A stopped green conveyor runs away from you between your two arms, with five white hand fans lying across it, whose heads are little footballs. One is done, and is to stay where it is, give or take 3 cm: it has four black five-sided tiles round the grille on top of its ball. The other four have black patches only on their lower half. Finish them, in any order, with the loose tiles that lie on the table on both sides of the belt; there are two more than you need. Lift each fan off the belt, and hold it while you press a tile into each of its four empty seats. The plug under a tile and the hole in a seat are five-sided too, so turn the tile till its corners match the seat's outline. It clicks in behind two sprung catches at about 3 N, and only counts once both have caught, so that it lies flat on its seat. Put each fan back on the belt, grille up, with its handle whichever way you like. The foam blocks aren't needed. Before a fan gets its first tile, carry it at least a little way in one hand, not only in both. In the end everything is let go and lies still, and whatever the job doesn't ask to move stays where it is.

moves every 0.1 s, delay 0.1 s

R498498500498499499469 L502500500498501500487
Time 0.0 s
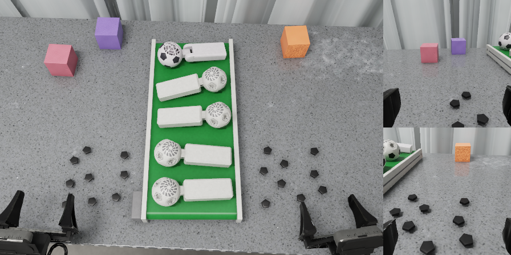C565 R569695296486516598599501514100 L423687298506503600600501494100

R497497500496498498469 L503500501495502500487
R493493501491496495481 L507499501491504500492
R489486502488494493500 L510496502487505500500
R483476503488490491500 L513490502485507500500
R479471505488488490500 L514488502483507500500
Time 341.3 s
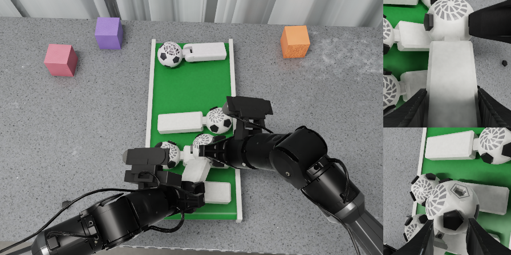C565 R509671315455582534589543514030 L498673297552573545585450482044

L498503500
L498503500
hold
hold
hold
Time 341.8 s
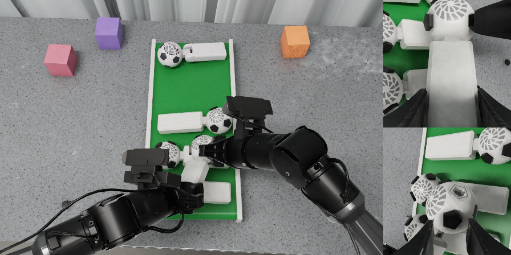C565 R509671315455582534589543514030 L498674297551574545586451483044

hold
R500501500500501500477
R500502500499501500477
R499504500499501500489
R498504500
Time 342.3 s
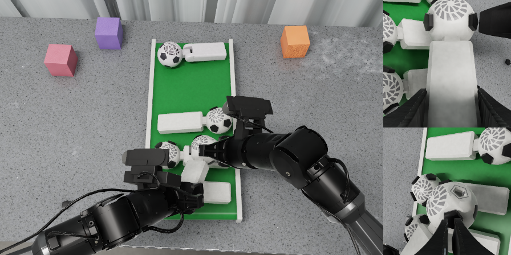C565 R509671315455582534589543514003 L498674297551574545586451483044

R497507501498501499500
R495509501
R494510502497500499500
R494512503497500498500
R493513504497500498500
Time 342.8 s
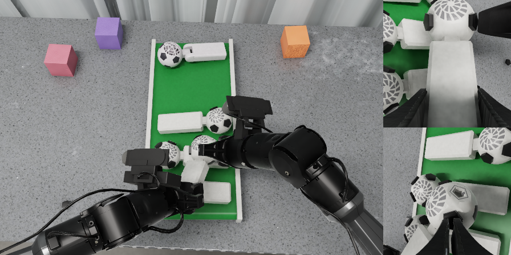C565 R508672315455583534589543513003 L498674297551574545586451483044

R494511502498500498500
R495509501
R496507501 L501498500
R497507501 L502498501
R497507501 L501498501
R497507501 L502498501
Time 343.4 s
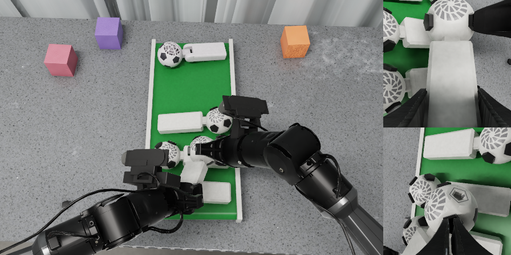C565 R507673315456584533590542513003 L497675296550574544586452483044

R498505501 L502497501
R499504501 L503496501
R500503501 L503496501
R500503500 L503496500
R500503500 L503496500
R500503500 L503496500
R501503500 L503497500
R500502500 L503497500
R500502500 L503497500
R500502500 L503497500
L503497500
L503497500
R504494498501500501500 L502497500
R507487495503500502500 L502497500
R512476492506501504500 L502497500
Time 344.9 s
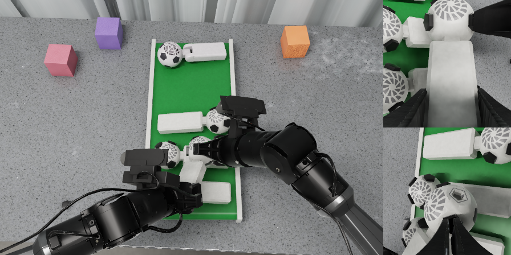C565 R507674316456584533590542512003 L497675297549575545587453484044

R517465488508501506500 L502498500
R522469490508502505535
R526476495507502503535 L495506499499499502490
R532492501505502498521 L491512499497498504490
R537504506504501493500 L491512499497497505490
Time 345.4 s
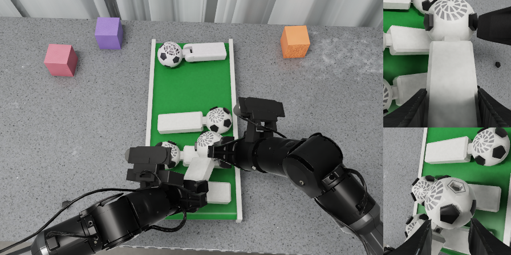C565 R515668314455580539589543513037 L500671297555570546583448480044

R532507506503501493500 L492511499497497504490
R534509505502501492500 L493508500498498503490
R536511505501501492500 L496506500
R540513505501501490500 L498503500
R531508502501500493500
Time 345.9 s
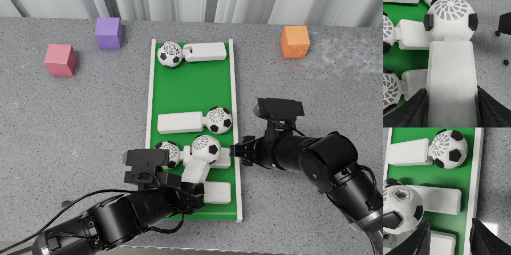C565 R528676317466586539594532510037 L498674297551573545585451482044

R531508500501500493500
R534510498500500492500
R539514498499500490500
R531509498499500492500
R532510495498500492500
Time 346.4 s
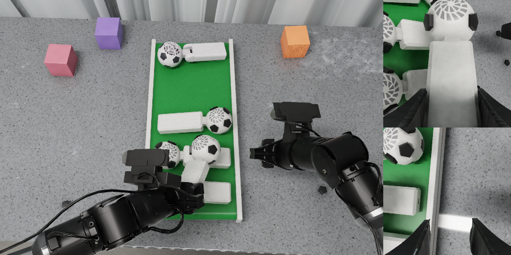C565 R540684318477590536597522509037 L498674297551573545585451482044

R535512493497499492500
R540517491496499491500
R531511491497499493500
R531511489497499493500
R534512487496499492500
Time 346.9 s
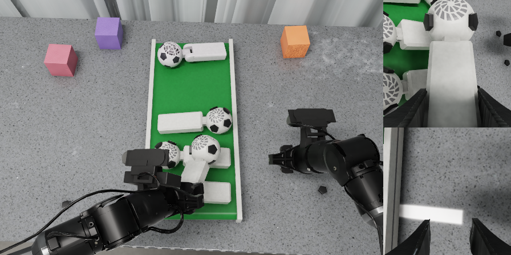C565 R552691317485594532599513508037 L498674297551573545585451482044

R539517484494499491500
R530512486495499493500
R530512483494499494500
R532514480493499493500
R534516477492499493500
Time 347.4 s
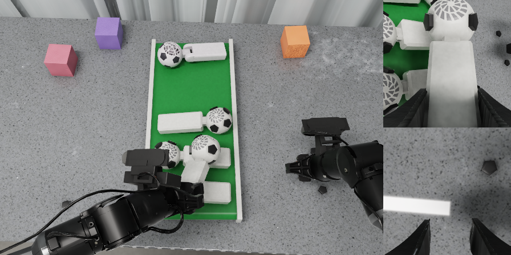C565 R564698313493596525600505508037 L498674297551573545585451482044

R525510481493499494500
R519510483492498496500
R516512484491499497500
R516515483490499497500
R511512485491499497500
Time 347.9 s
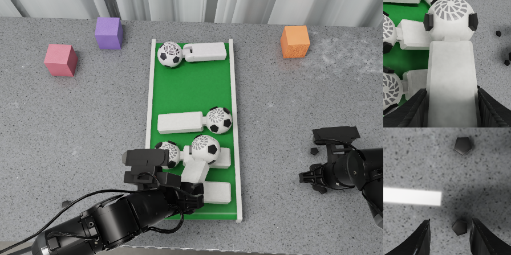C565 R571704309498598519600501508037 L498674297551573545585451482044

R508512487491499498500
R505511489491499498500
R505511489491499499500
R504507490493500499500
R504504490494500499500
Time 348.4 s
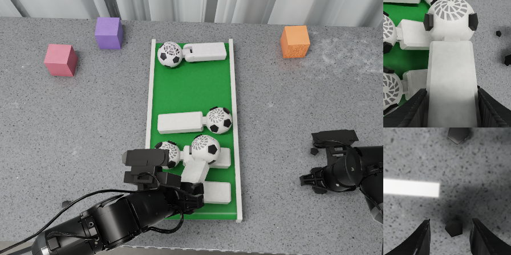C565 R572707308499599513600500509037 L498674297551573545585451482044

R503502490495500499500
R503502490495500499500
R503504490494500499500
R503507490493500499500
R503507491493500499500
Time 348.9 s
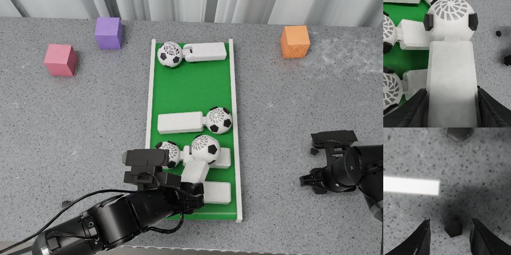C565 R573708308499599511600500509037 L498674297551573545585451482044

R503508492493500499500
R503509492493500499500
R503506492493500499500
R502503492495500500500
R502501492496500500500
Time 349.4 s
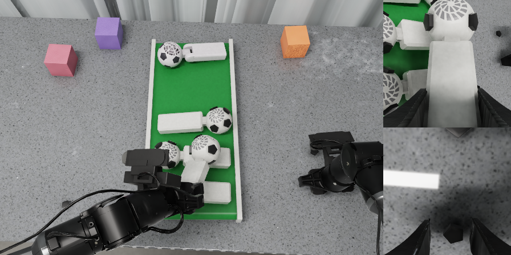C565 R573711308500600506600500509037 L498674297551573545585451482044

R502500492496500500500
R502500492496500500500
R502500492497500500500
R501500494
R501499496
R500499497
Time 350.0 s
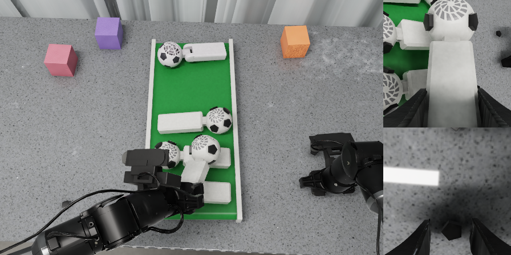C565 R573711307500600504600500509037 L498674297551573545585451482044

R500499498
hold
hold
hold
R500500500500500500477
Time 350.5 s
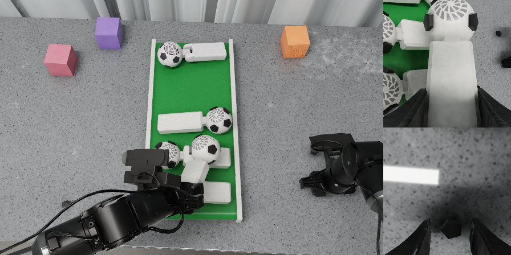C565 R573711306500600504600500509037 L498674297551573545585451482044

R500500500500500500477
R500500500500500500488
hold
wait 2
R500499500500500500506 L499501499500502501490
L498503498501505501490
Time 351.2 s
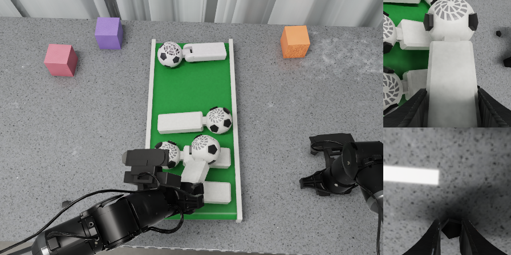C565 R573711306500600504600500509018 L498674297551573545585451482044

R500496500502500500500 L497505496502510502490
R500492501504500500500 L498507494502514502490
R498488502505500500500 L499507494504518501490
R497487502506500501500 L500506494506521500490
R494484503507500502500 L501504495508521498490
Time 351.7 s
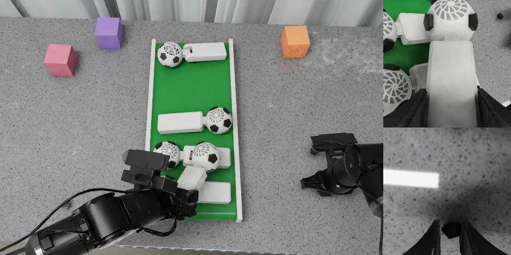C565 R573709306500600507600500509018 L495678294555575537583457464044

R491481506509501503500 L502502496510521497490
R482480510509501506500 L502500498511519495490
R475480513509502509500 L502498499512517494490
R468479515509502512500 L502496502513515493490
R464478516508503514500 L502494504514514492490
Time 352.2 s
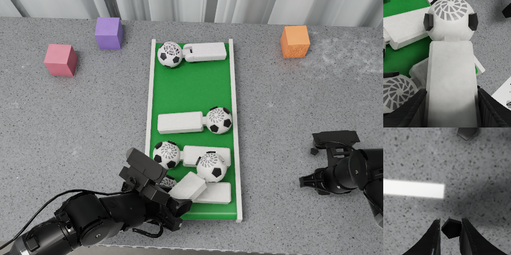C565 R568702307493598516599506508018 L493680293565570531568464436044

R461476517508503515500 L501493507515511492490
R459474518508503516500 L500492509516509492490
R458472516508503516500 L498492512517507492490
R458471516508502517500 L495491515518505493490
R457469515508502517500 L493491516518503494490
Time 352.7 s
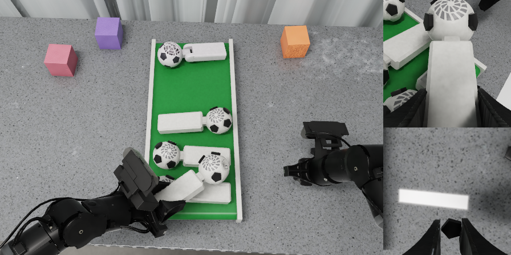C565 R554694311475594523597524507018 L490680295574559533554478419044

R457467514508502518500 L491492518518501495490
R456465513507503518500 L490493517517499496490
R456463512507503519500 L489494517515498496490
R456461511507502520500 L492495514510497497490
R457460509507502520500 L494496511507497497490
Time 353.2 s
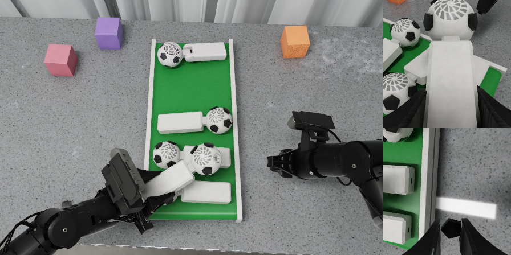C565 R540684313458587526591541508018 L485679300576548544551500414044

R457458508506501520500 L498497507502497496490
R457456506506502521500 L500498504499498496490
R459455505505501521500 L502497503497498496490
R462457503505501520500 L503498502496498496490
R464458503504501519500 L503498502496498496490
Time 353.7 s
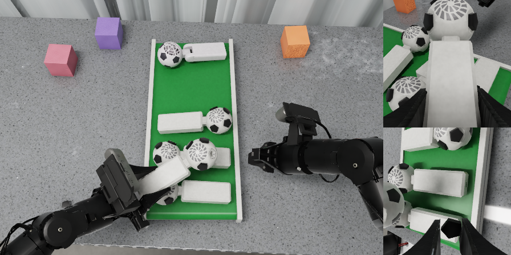C565 R526673312442576528581558510018 L484678302575546547551504414044

R467462503504501517500 L503498502496498496490
R474467504504502515500 L503498502497498497490
R475473505502501513500 L503499502498499498490
R476476506502501512500 L502499501
R478478507502501510500 L502500501
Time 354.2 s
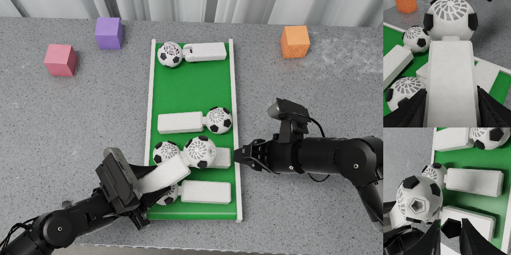C565 R519666310433570527574566512018 L484678302576545548553500415044

R479484508500501509500
R480487510500501509500
R481488510500501509500
R481489509500501508500
R481489510501501507500
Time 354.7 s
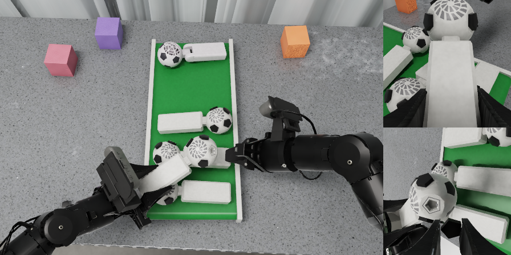C565 R516666310432569523572568512018 L484678302576545547553500415044

R481490510500501507500
R484489510501502507500
R487488509501502507500
R488486509502502507500
R489486509502502507500
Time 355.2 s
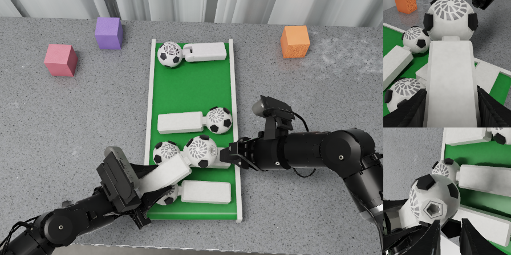C565 R514667311431570521573568512018 L484678302576545547553500415044

R489486508502502507500
R489486507502502507500
R491488506502502506500
R494492504501502504500
R497496502
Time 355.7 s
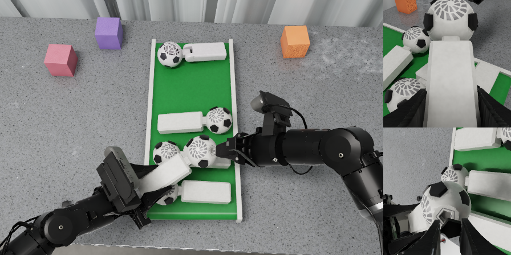C565 R511664312428566523569571512018 L484678302576545547553500415044

R499498501
hold
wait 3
R498501500
R496502500500498499500
R496503500
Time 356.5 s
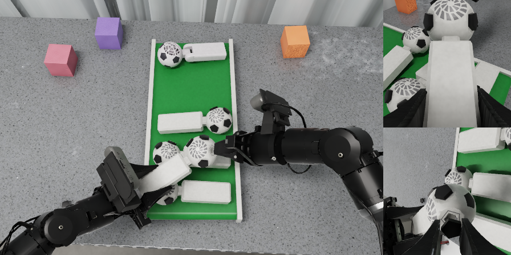C565 R510664313428565523568572511018 L484678302576545547553500415044

R496504501
R497504500
R498503501500498499500
R499503501
R500502500
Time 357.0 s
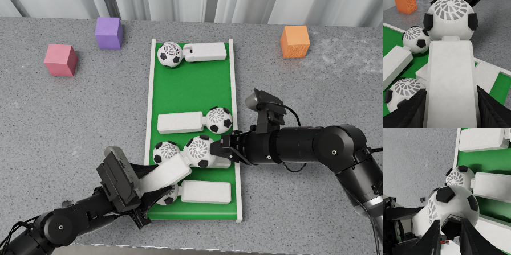C565 R509665313428566522569572511018 L484678302576545547553500415044

R500501498
R500501498
R499501498
R499501498
R499501499
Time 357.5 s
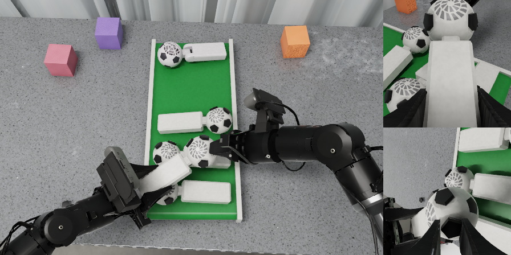C565 R509665313428566522569572512018 L484678302576545547553500415044

hold
R500502499
R499501499
R499502499499499500500
R499502500
R498503500
R497503500498499499500
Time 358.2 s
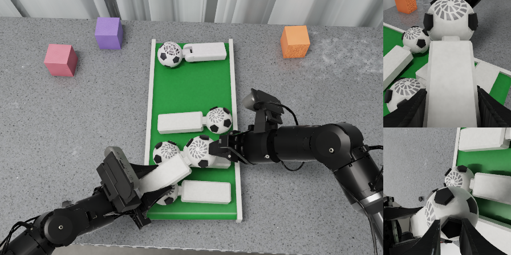C565 R508666313428566521569571513018 L484678302576545547553500415044

R496503500
R495504500
R496505499
R496504499498499500500
R496504499
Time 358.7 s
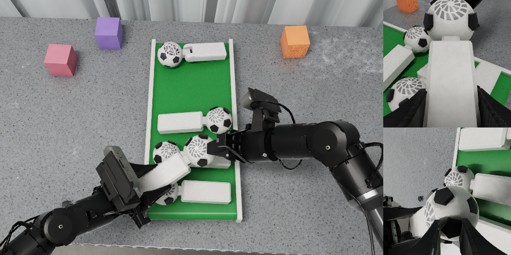C565 R507667314428566520569571513018 L484678303576545548553500415044

R497504499
R497503498 L501499499
R497503498 L501498499
R497503498 L501498499
R497502498 L501498499
R498502498 L501498499
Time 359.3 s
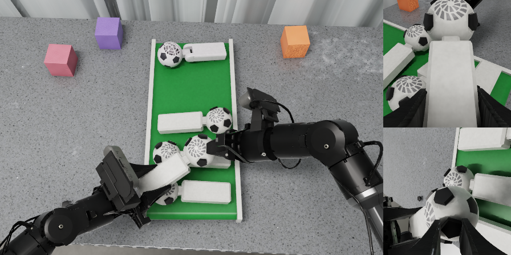C565 R507667314428567520569571513018 L484678303575545548554499416044

R498502498 L501498499
R499500498499500500514 L501498499
R501498497 L501498499
R503497497500501501506 L501498499
R505497498 L500498500
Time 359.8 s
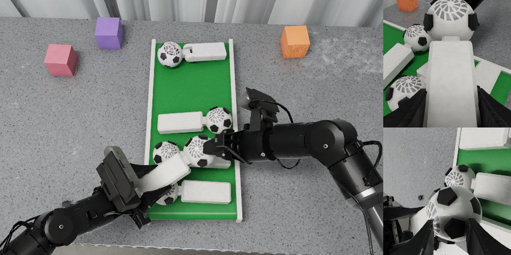C565 R507667314428567519569571513030 L484678303575545548553500415044

R508494497502503501500 L500498500
R511491496502503501500
R510492497502503501500
R508494498502503501500
R507496499 L498502501
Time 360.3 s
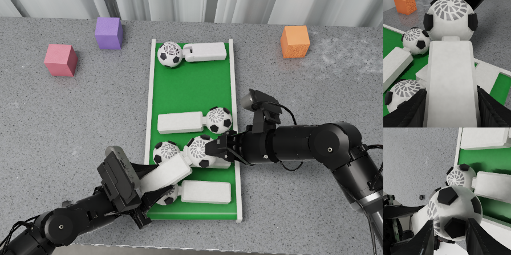C565 R508666313427566520569571514030 L485677302576544547552501415044

R507496500 L498502501
R506496501 L498502501
R506496501 L498502501
R505496501 L498502501
R504497502 L499502501
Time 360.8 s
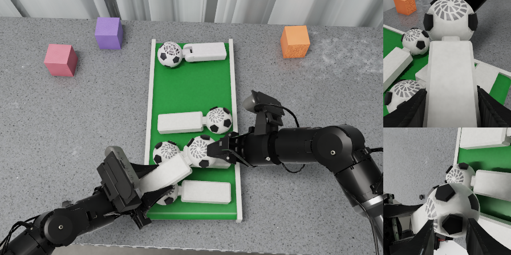C565 R509665312427565521568572513030 L485677302576544547552501415044

R502499502 L499502500
L499502500
L499502500
L499502500
hold
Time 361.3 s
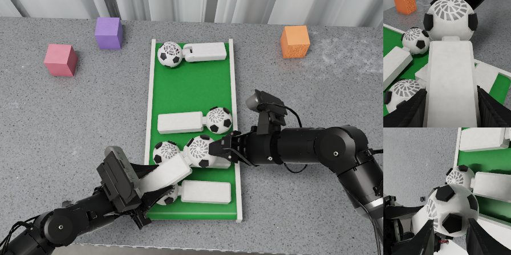C565 R509665313427565522568572513030 L485677302576544547553500415044

hold
hold
hold
hold
R501502498499500499477
R501503497499500499477
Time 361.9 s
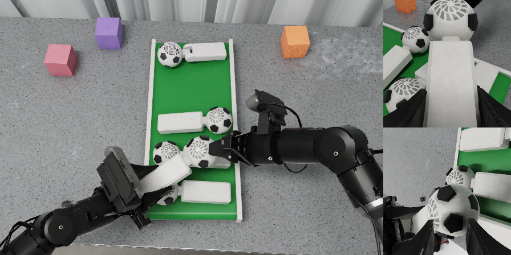C565 R509665313427565522568572513017 L485678302576545547553500415044

R500503497499499499490
R499503497
R497504498499498499500
R495505498498498499500
R493506499498497499500
R493507500498497499500
R494507500498498499500
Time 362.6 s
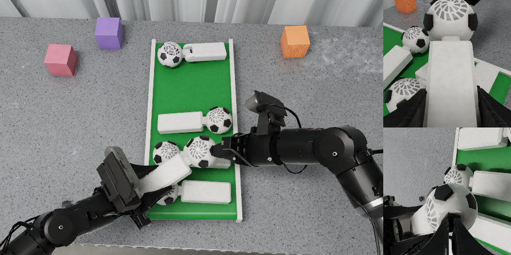C565 R509666312428566521569572511004 L484678302576545547553500415044

R495504500
R495503500
R496503500
R496503500
R496503500
R496503499
R497502499
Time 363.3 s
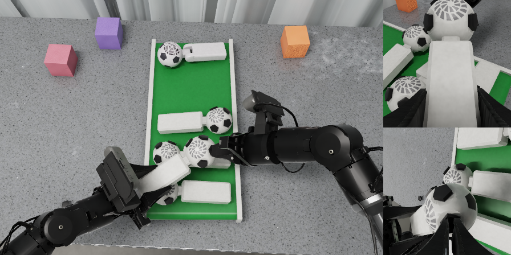C565 R508667313428566521569571511004 L484678302575545548553500415044

R498501498 L501498500
R498501498 L501498500
R498501498 L502498500
R498502499 L501498500
R497504500498498500500 L501498500
R497504500 L501498499
R498503499 L502498499
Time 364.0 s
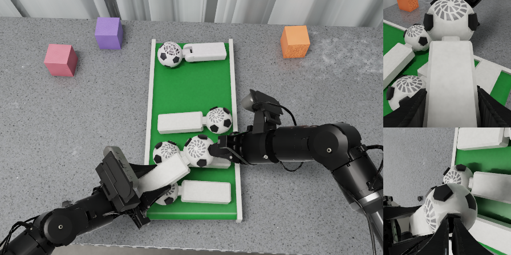C565 R508667313428567520569571512004 L484678303575545548554500416044

R498503498 L502498499
R499503498 L502498499
R499503498 L502498499
R499503498 L502498499
R499503498 L502498499
R499503498 L502498499
R504497497501501501500 L502498499
R510492495502502501500 L502498499
R519483494505505502500 L502498499
R528475493508508504500
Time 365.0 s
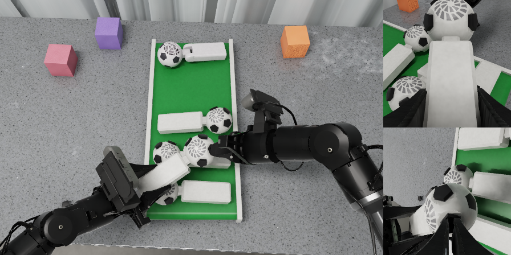C565 R509665312428566522569571513004 L485677303576544548553501415044

R529477498510507503540 L498503500
R527481504512505501540 L496507501497498500490
R520493515515500497540 L496508501497498500490
R516503524517497494523 L496507501497498500490
R515510533519495491511 L497506501
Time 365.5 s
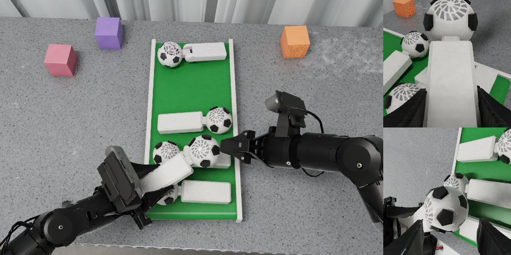C565 R517660314429562532570568523058 L485677302577544547552501414044

R515514539520495490500 L498504501
R517518541520494489500 L499502501
R518519541520494488500 L499501501
R520518540520494487500
R521518539520494487500
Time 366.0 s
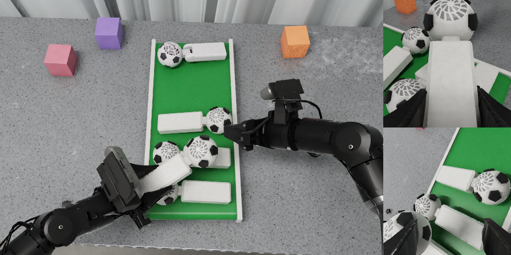C565 R520669328434564539574548547060 L485677302576544547553500415044

R523518538520494486500
R524518536520494486500
R526518535519494485500 L504497505500501501490
R527518534518494484500 L508494510500503502490
R526516529516495485500 L515489521501505503490
